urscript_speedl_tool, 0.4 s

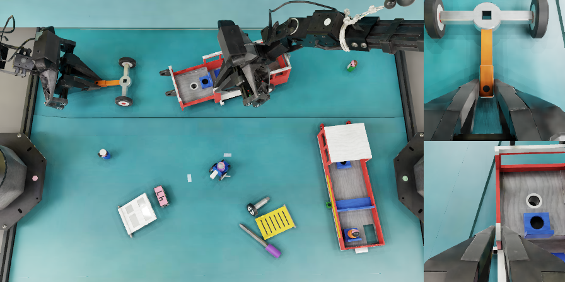R 7 726 338, -68 70 -19, -28 -1 96, 4. L -275 792 383, 82 57 -1, -2 0 -100, 11. Camera 809, -1 96 29, 100 1 0

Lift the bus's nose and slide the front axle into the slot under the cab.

speedl(in_tool([0.008, -0.006, -0.008, -0.05, 0.17, -0.06]), a=5) # right
rq_move(255) # right
speedl(in_tool([0.093, 0.067, 0.026, 0.25, -0.24, -0.22]), a=5) # left
rq_move(255) # left
